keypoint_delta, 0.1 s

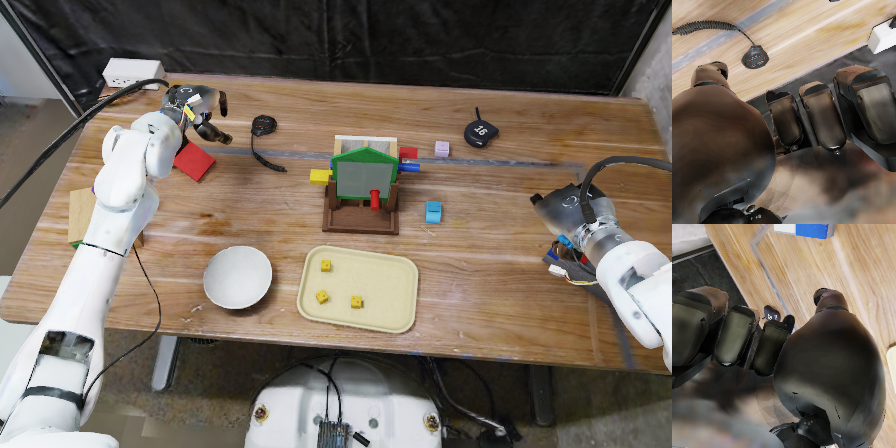R 360 661 386, 23 93 27, 11 26 -96, 34, tips 3 -135 244, 3 -179 244, 13 -139 144, 30 -147 140, 45 -146 122. L -233 722 671, 15 95 28, -27 -24 93, 49, tips -44 130 241, -44 188 241, -17 145 149, 0 151 138, 18 158 128. Camera 900, 0 86 52, 100 0 0

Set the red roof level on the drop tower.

R500500500500499505501501496t500500500i500501500l500500500 L469511506490500501515497500t500500500i500500500l500500500
